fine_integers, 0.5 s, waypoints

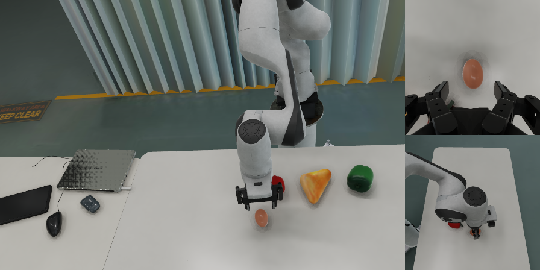R 624 -174 86, 2 -2 -100, 6 -100 2, 68. Camera 1228 -120 1028, -69 -20 -70, -7 98 -20
62429,-17396,8623,31202,993,341,6788

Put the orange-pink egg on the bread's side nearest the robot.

63566,-17976,2676,31367,1961,0,6800
